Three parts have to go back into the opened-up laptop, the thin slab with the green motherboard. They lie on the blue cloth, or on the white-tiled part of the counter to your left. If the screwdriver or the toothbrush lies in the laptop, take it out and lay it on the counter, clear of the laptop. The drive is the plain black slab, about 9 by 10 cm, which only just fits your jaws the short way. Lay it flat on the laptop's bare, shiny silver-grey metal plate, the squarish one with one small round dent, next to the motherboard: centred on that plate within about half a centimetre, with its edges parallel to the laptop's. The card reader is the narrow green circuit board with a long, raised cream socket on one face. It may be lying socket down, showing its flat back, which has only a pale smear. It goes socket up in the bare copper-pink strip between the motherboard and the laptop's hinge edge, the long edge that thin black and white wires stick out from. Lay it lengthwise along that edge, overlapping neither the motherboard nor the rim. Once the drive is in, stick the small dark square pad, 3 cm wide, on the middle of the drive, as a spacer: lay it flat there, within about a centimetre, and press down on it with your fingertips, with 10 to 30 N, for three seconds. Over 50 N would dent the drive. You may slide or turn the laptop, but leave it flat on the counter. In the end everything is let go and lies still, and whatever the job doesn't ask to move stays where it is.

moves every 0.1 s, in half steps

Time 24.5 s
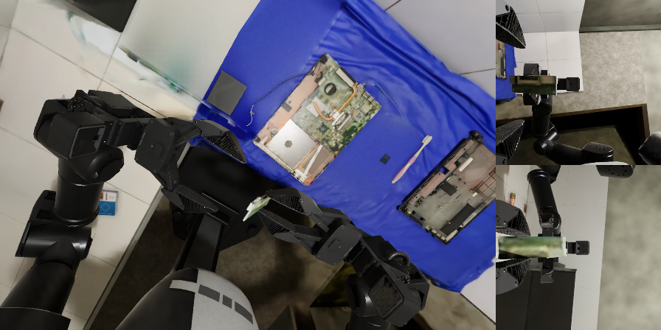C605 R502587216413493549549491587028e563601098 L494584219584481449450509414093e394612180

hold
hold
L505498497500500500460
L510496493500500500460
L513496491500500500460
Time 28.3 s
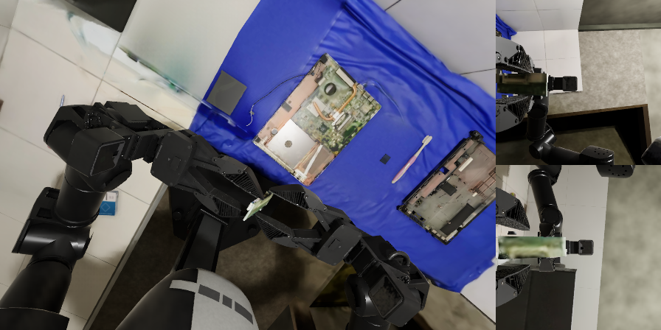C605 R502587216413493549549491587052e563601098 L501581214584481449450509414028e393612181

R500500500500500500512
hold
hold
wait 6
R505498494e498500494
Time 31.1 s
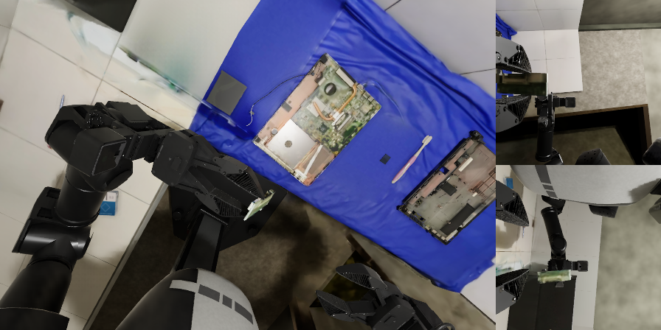C605 R532587176413493549550491586059e549596067 L502582215584482449450509414028e394612182

L535518505511500502490e521506520
L555526506516500501490e530506530
L574536503519500504490e540506538
L589546495526504506490e549506547
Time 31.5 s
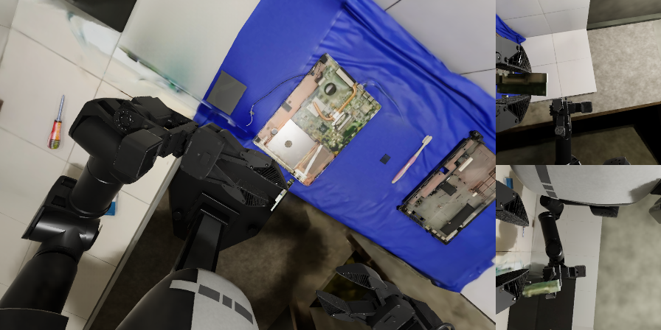C605 R532587176413493549550491586059e549596067 L514590216585492448450519416028e400613188

L599552488533508506490e557502555
L606560481540510509490e563498561
L609572472546512510490e567490563
L608580463553518510490e571484568
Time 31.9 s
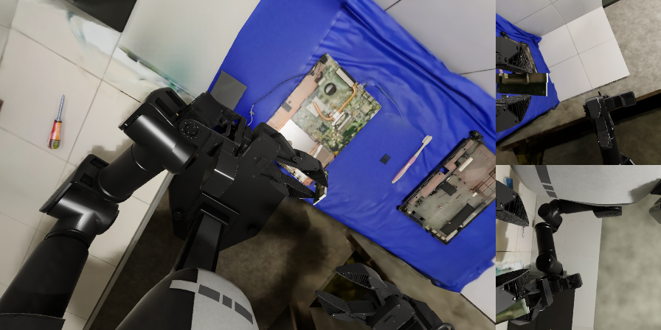C605 R532587176413493549550491586059e549596067 L535604212581515443443540429028e413612200

L600592458561522514490e572476570
L588602462568526514490e572468570
L569612470571530515490e571460568
L549626486575532517490e567454566
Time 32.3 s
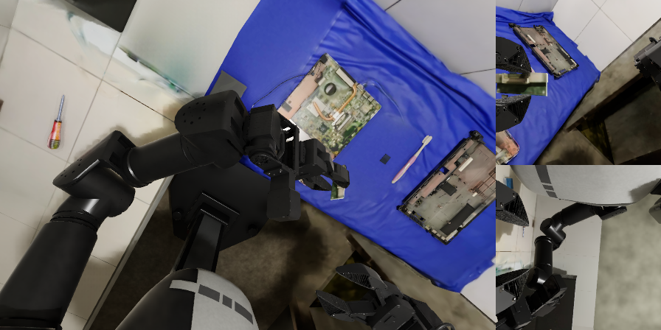C605 R532587176413493549550491586059e549596067 L551627207567552447427560467028e427605214

L527630508578534519490e562448562
L505632533578538522490e558444557
L487624562577538525490e555440552
L470612591574536527490e547438548
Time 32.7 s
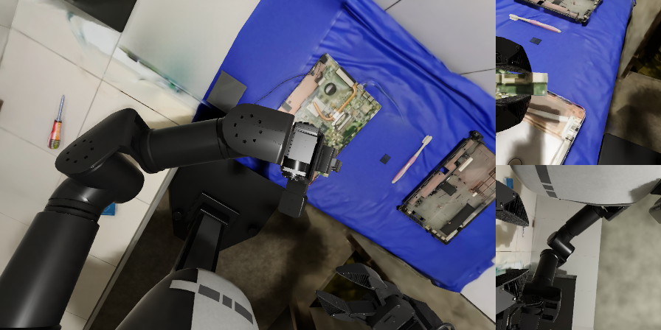C605 R532587176413493549550491586059e549596067 L550654216545585472417551521028e438594225

L456594613570534528490e541440542
L447576628565530528490e534442535
L445554632557526527490e528448530
L448532625549524525490e523454523
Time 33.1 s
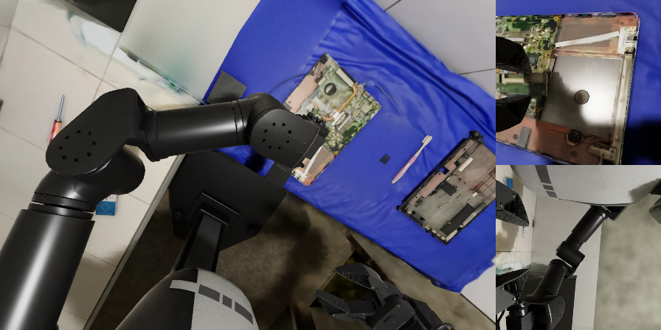C605 R532587176413493549550491586059e549596067 L539668242524597505418517555028e444583232

L452518610539518522490e518462519
L465506584527512515490e512472514
L479502551517506510490e506482508
L494498519507502503490e502492503
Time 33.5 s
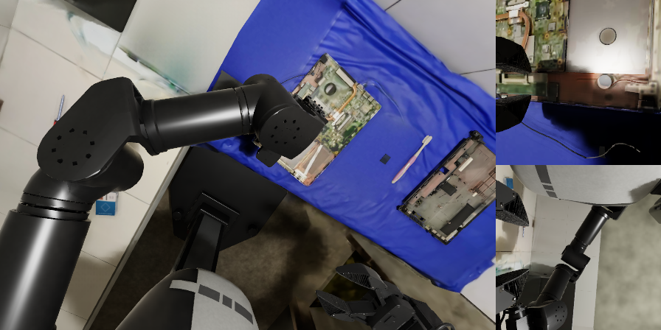C605 R532587176413493549550491586059e549596067 L533670257516597521422499562028e447578234

hold
hold
hold
hold
L500512500e503502498
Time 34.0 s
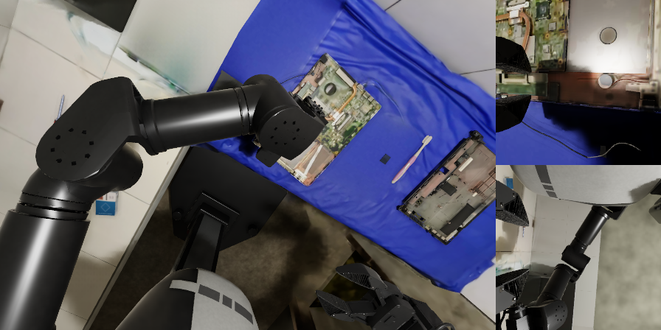C605 R532587176413493549550491586059e549596067 L533670257516596521422500563028e447578234

L499532498500504500490e510504493
L496538498501506502490e512504492
L496524498e508502494
L499508498
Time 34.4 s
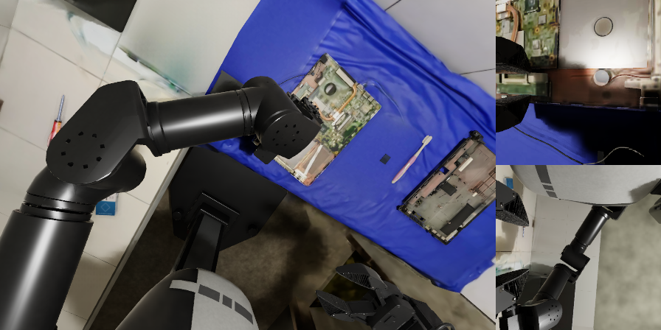C605 R532587176413493549550491586059e549596067 L533675257517596521424499565028e448579233

hold
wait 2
L500502500500500500520
L500502500500500500520
L499500498500500500518
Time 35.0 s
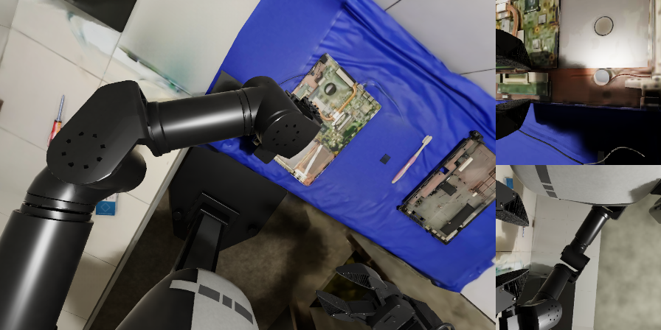C605 R532587176413493549550491586059e549596067 L533675257517596521424499565040e448579233

L501500497500500500507
hold
hold
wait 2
L500456500
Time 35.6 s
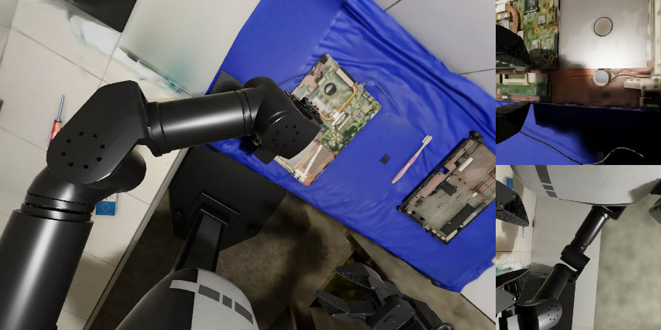C605 R532587176413493549550491586059e549596067 L532674256516596521424499565047e447578234

L500410500
L509426506
L508472504
hold
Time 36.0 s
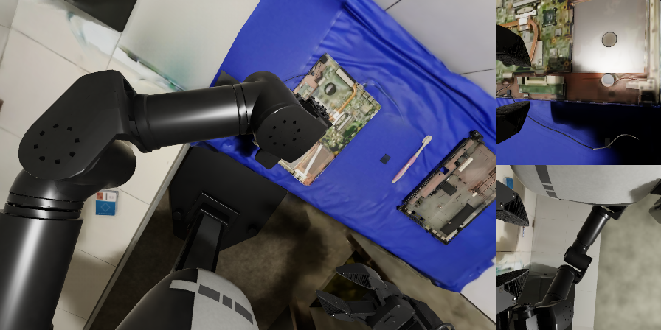C605 R532587176413493549550491586059e549596067 L533664257517596521424499564047e445575236

hold
hold
hold
L487500502498500501540
L476502504498498501540
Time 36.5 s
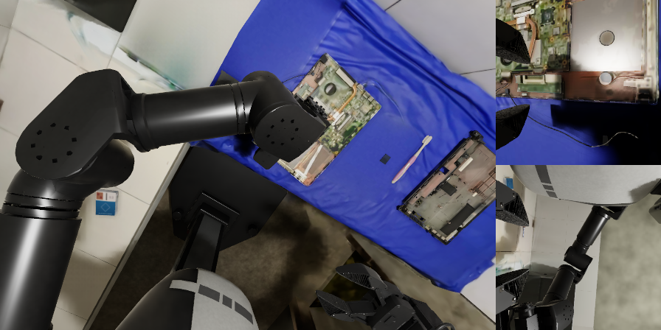C605 R532587176413493549550491586059e549596067 L532664257516596521424499565056e444575236

L470502509498496501537
L472502505498498501519
L473502506500498500508
L481500504
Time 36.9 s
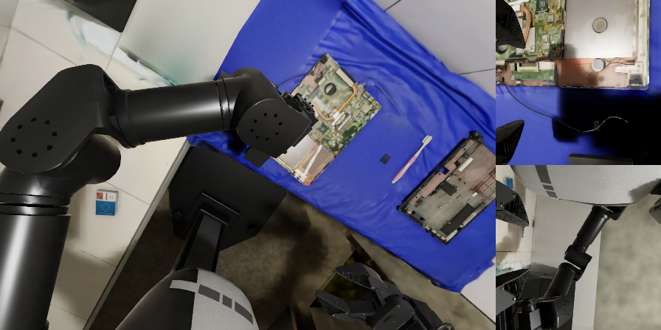C605 R532587176413493549550491586059e549596067 L526665258515597520423499563093e439576238

L479502505
L476502504497498499500
L473504506
L473502506500496500500
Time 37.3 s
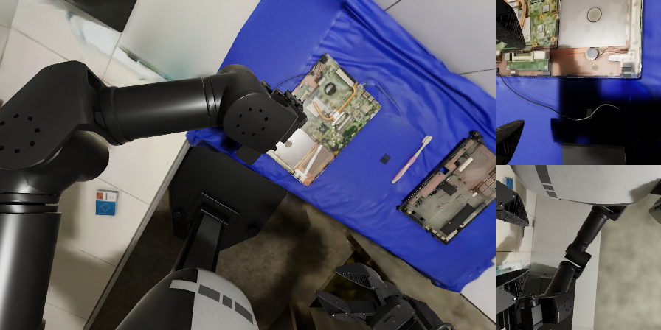C605 R532587176413493549550491586059e549596067 L520666259515597520422499562093e434576239

L473502504
L472504505498498501500
L475502505
L475502505497498499500
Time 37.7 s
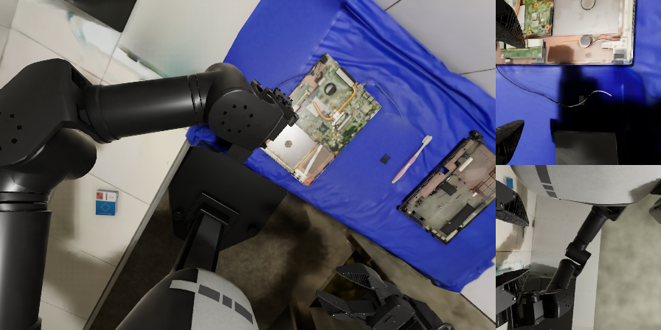C605 R532587176413493549550491586059e549596067 L515666260513597520421499561093e430576239

L473504504
L472506505498496501500
L472504505
L475504505
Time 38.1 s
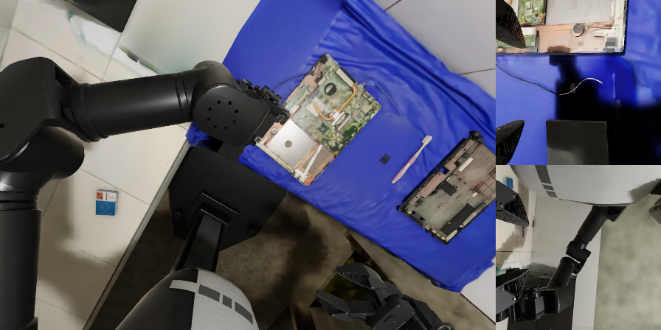C605 R532587176413493549550491586059e549596067 L509667261513597519420499560093e424577240

L473504506
L475504505500498500500
L475506505
L475506505498496501500
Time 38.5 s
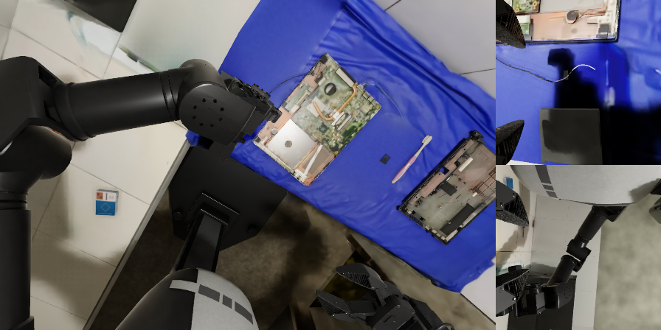C605 R532587176413493549550491586059e549596067 L504669261512597519419499559093e420576240

L473506506
L473504506
L473506506500498500500
L473506506498496501500
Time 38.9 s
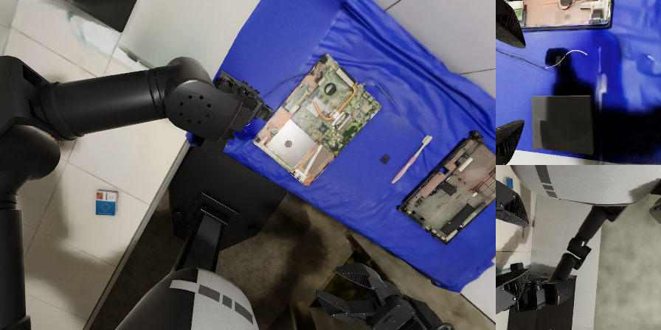C605 R532587176413493549550491586059e549596067 L498670262511598518418499558093e415576240

L476506504
L476506504
L475508505499498498500
L474508508
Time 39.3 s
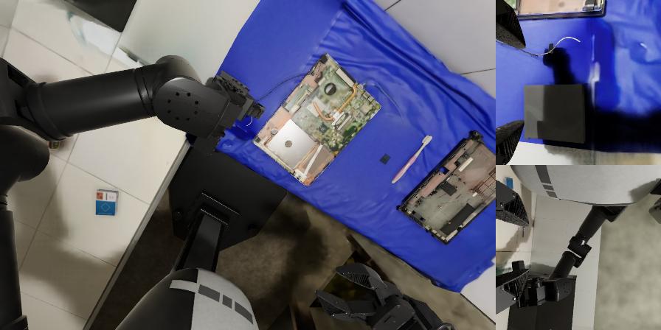C605 R532587176413493549550491586059e549596067 L493672263511598517417499556093e411576239

L476506507500498500500
L481504504
L483504504498498501500
L483504504
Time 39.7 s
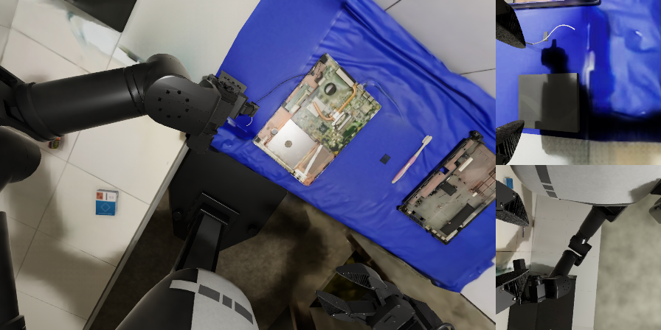C605 R532587176413493549550491586059e549596067 L488673264510598517417499555093e409575239

L486504505
L485504503
L488504501
L489504502500498500500
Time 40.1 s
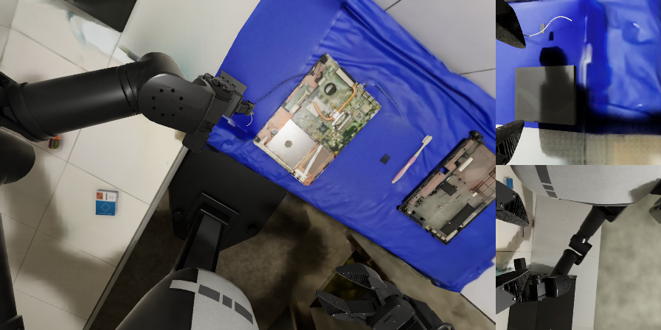C605 R532587176413493549550491586059e549596067 L486674265510598516416499555093e407575239

L491504501
L491504501
L492504503
L492502503
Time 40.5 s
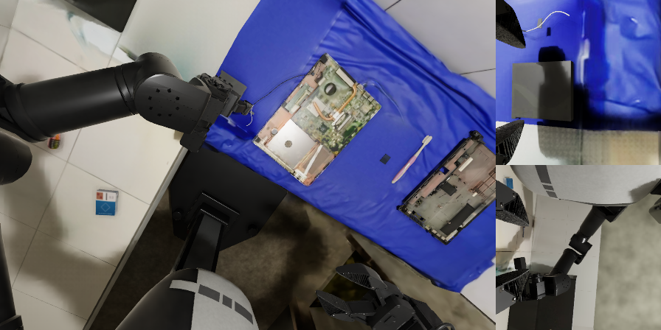C605 R532587176413493549550491586059e549596067 L484674265510598516416499554093e406575238

L494502502
L494504502498498501500
L493504500
L491504501
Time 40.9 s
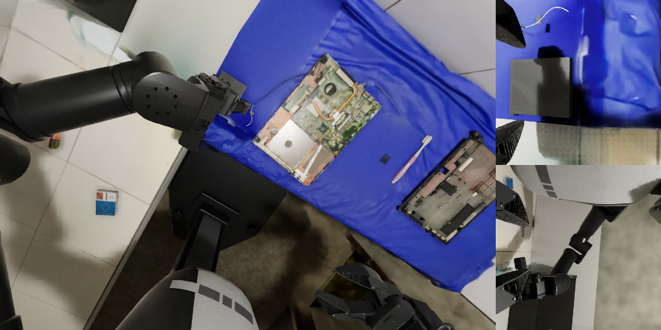C605 R532587176413493549550491586059e549596067 L483675265509598516416499554093e405575238

L491502501
L493502500
L493504500
L493504500
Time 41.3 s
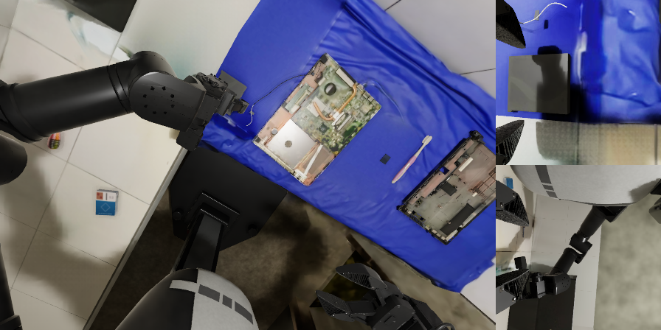C605 R532587176413493549550491586059e549596067 L481675265509598516416499554093e404575238

L493504500
hold
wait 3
L501504497
L502508496
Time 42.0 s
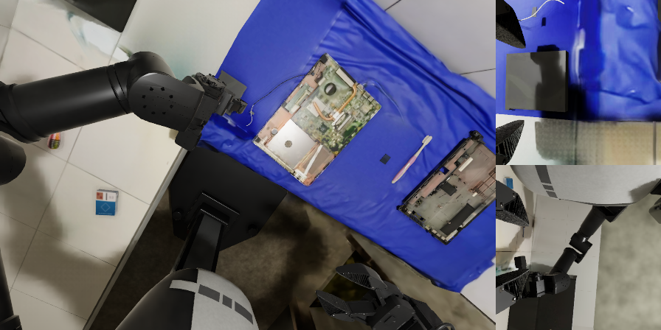C605 R532587176413493549550491586059e549596067 L480676265509598516416499554093e404575238

L501512494
L503510493
L501510494
L502508496
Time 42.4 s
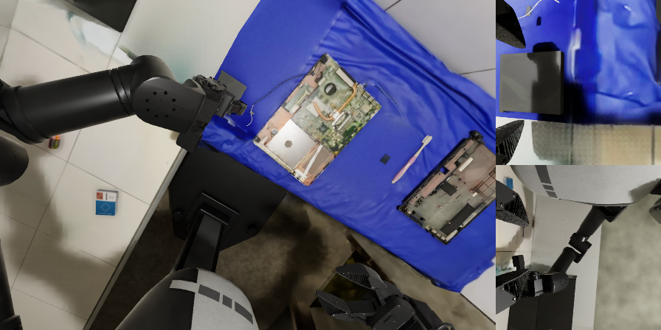C605 R532587176413493549550491586059e549596067 L480678264509598516416499554093e404575238

L503506498
L503506501
L503508501
L500508500
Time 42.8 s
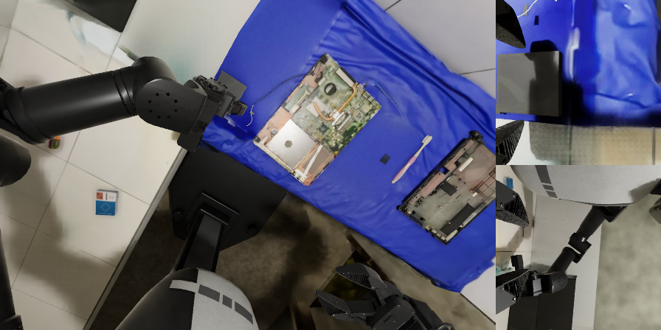C605 R532587176413493549550491586059e549596067 L481679264509598516416499554093e404576237

L502508499
L503508501
L503508501
L501508502
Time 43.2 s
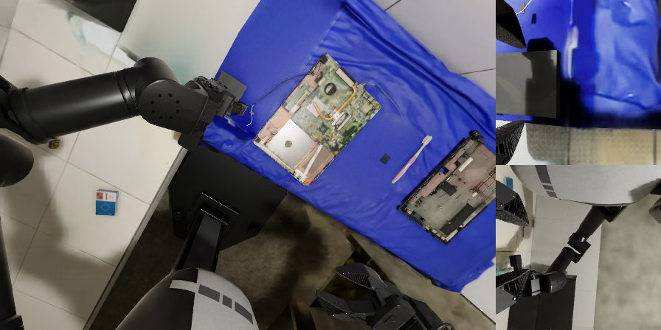C605 R532587176413493549550491586059e549596067 L481680264509598516416499554093e405577237

L500508500
L502510499
L502506499
hold
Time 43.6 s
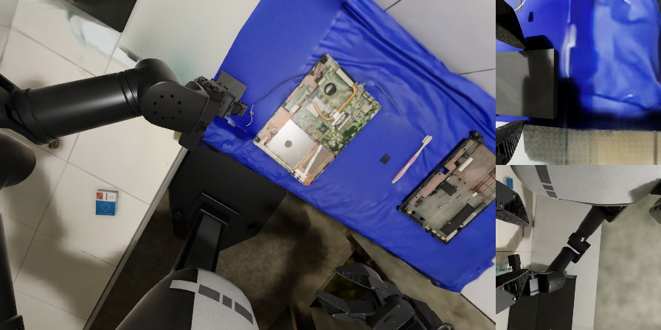C605 R532587176413493549550491586059e549596067 L481682264509598516416499554093e405577237

hold
hold
hold
L501500502500498500460
L501500502500498500460
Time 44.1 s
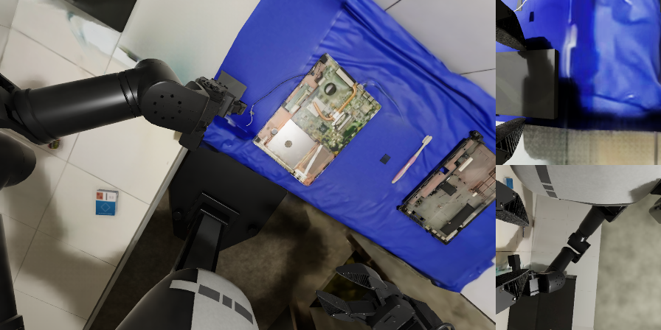C605 R532587176413493549550491586059e549596067 L481682264509598516415499553087e405577237

L500500500500498500460
L500502500500500500460
L500502500500500500460
L500500500500500500460
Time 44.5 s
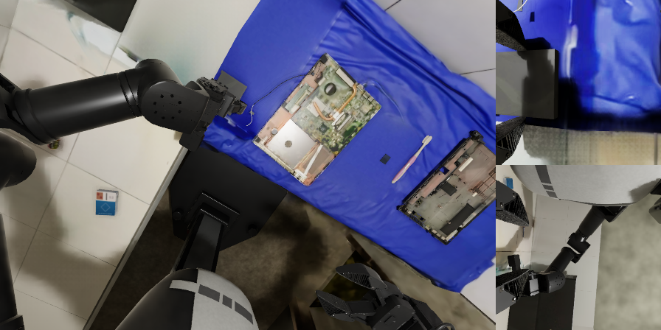C605 R532587176413493549550491586059e549596067 L481682264509598516415499553085e405577237

L500466500
L500430500
L506408508
L507406510
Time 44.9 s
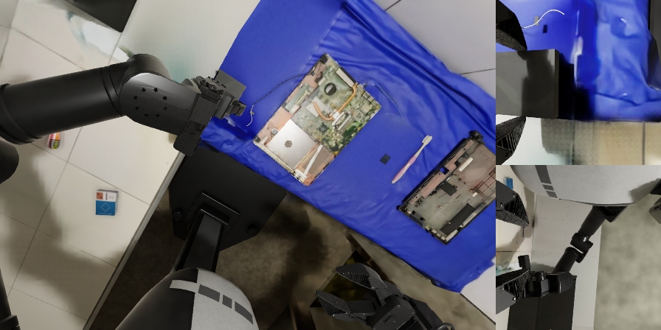C605 R532587176413493549550491586059e549596067 L480670263508599515415499553085e402573238

L505444507
L505478507
hold
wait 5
L514502495e511504502
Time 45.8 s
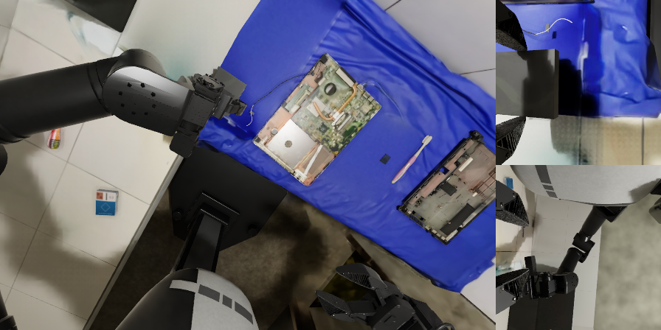C605 R532587176413493549550491586059e549596067 L481665264509598516415499553085e402571239

L549512476499502498490e537516504
L595526447496506498490e575530504
L629534419496510501490e608540502
L649534399497512499490e628542493
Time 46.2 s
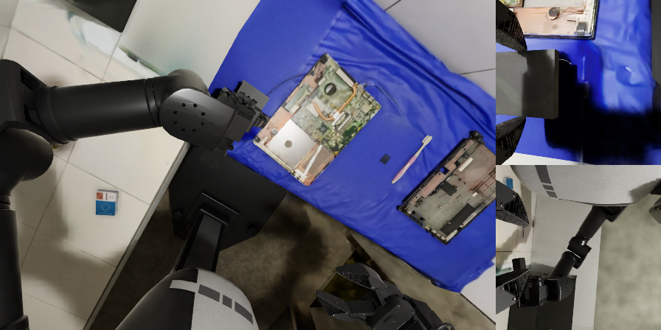C605 R532587176413493549550491586059e549596067 L496669256509598515417500555085e413576239

L655526382499512498490e636536482
L644518378500512500490e633530472
L625510385501512502490e622520465
L595504406503510501490e596512466
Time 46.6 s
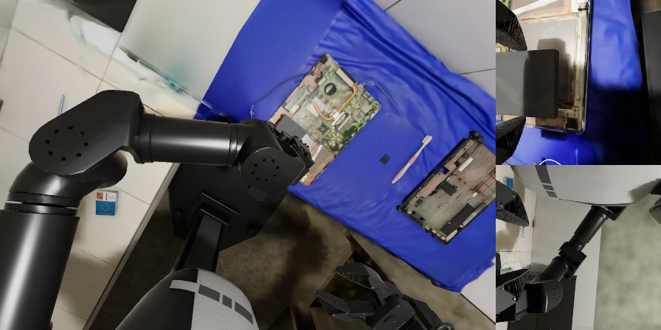C605 R532587176413493549550491586059e549596067 L527673230511598514422500562085e440582234

L556500440503508501490e557506478
L520502476e522502490
L504502499
hold
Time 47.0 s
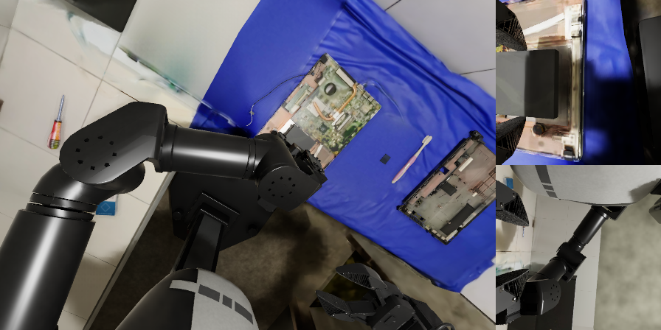C605 R532587176413493549550491586059e549596067 L532673225511598514423499564085e446583231

hold
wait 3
L500510500e501504497
L497530499e503510493
L494538495e502512492
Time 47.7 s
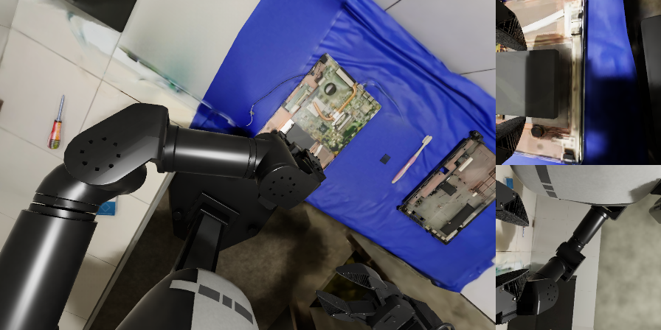C605 R532587176413493549550491586059e549596067 L532676226511598515423499564085e447583231

L494524495e501508494
L498506497
hold
hold
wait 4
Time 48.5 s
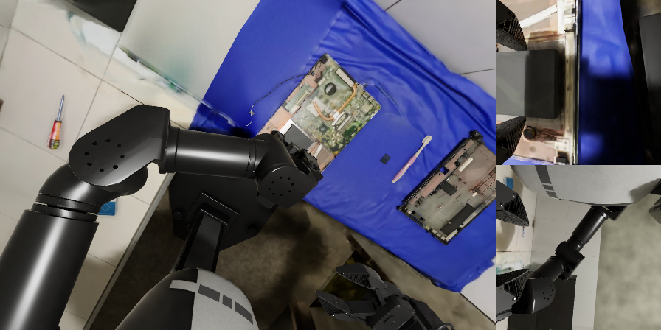C605 R532587176413493549550491586059e549596067 L532678225511598515423499564085e447584230

L500500500500500500514
L500500500500500500508
L500500500500500500507
hold
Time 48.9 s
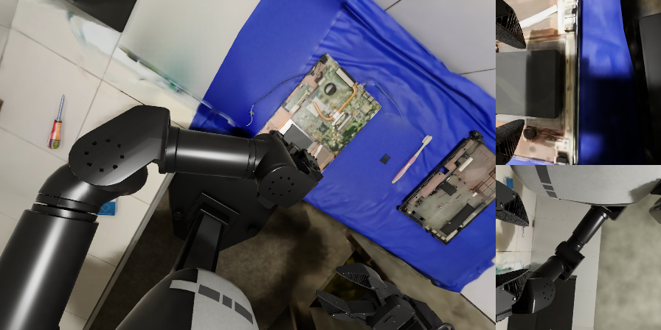C605 R532587176413493549550491586059e549596067 L532678225511598515423499564092e447584230

hold
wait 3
L500466500
L500430500
L507410503
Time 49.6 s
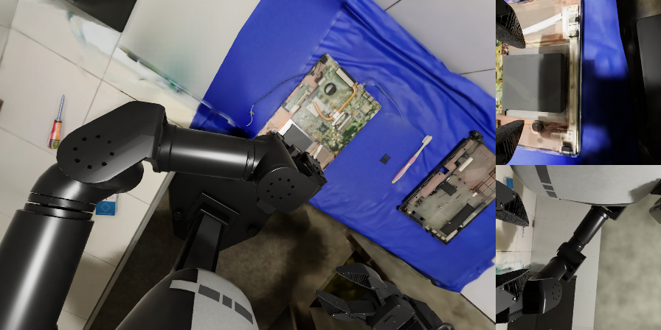C605 R532587176413493549550491586059e549596067 L531669225510598515423498564093e445582232

L507410503
L507446503
L507480503
hold
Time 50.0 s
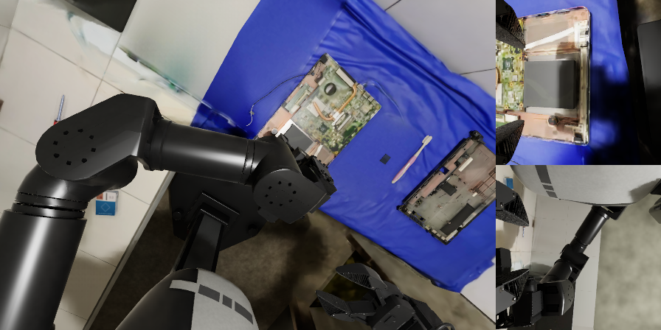C605 R532587176413493549550491586059e549596067 L532660225511598515423499564093e444579234

hold
L488502508497498499500e485504503
L459506528492488498500e448516506
L417512559488478496500e401530504
L375516590488470496500e360532501
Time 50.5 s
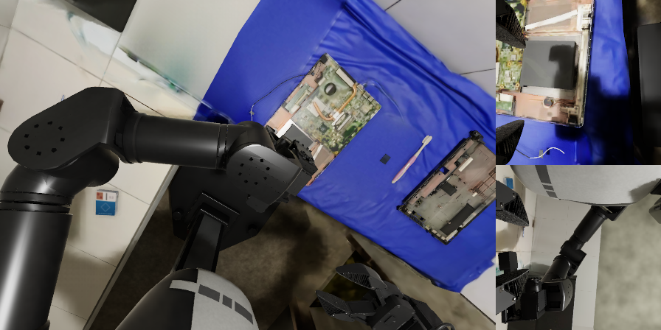C605 R532587176413493549550491586059e549596067 L520662233511599510417504556093e431583235

L339512612493464497500e339522491
L319502621503466501500e335504482
L318492612508472504500e352486478
L343484590512480507500e383476478
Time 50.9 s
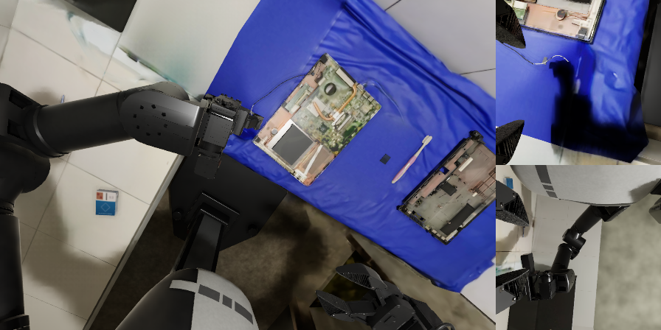C605 R532587176413493549550491586059e549596067 L486662256507599515407501538093e402583232

L400486556509488506500e427480485
L460492520e471490493
L492498503
hold
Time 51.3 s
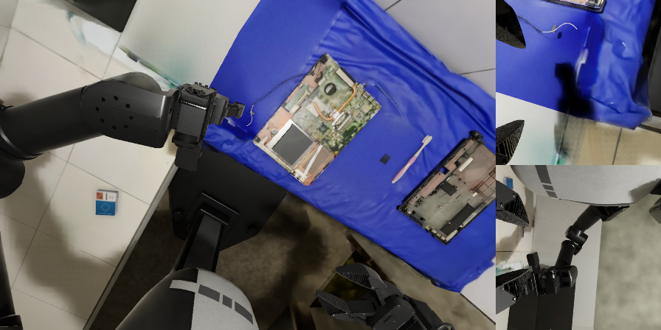C605 R532587176413493549550491586059e549596067 L477660261505598518406499534093e394581231

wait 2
R501506504499500498500e504500502
R504522517495500496500e507506514
R509546535490500492500e513514530
R512570550486500490500e519520545
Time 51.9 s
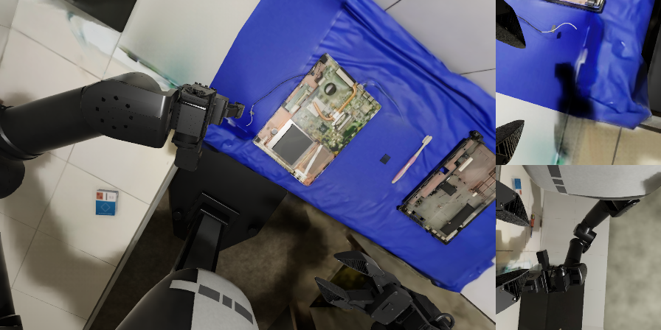C605 R533594180413500550549494587059e551597071 L477660260505598517406499534093e394581231

R514590563484500487500e524522556
R515608575479500483500e528522570
R515622582475498478500e535520583
R519634584471496471500e539514592
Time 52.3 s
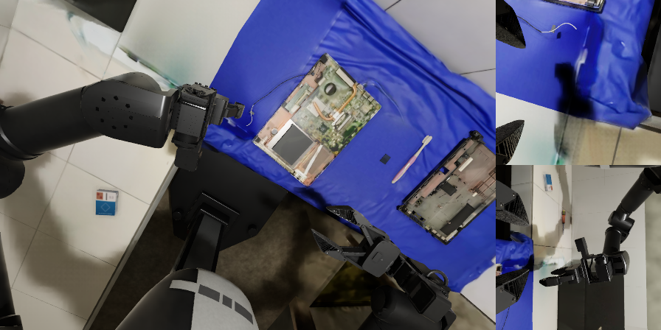C605 R536619195415521547549502587059e557601085 L477660260505598517406499534093e394581231

R526642581466494465500e542506600
R537644576467494459500e544496603
R555642567466494453500e545486605
R579634552464494447500e542476604
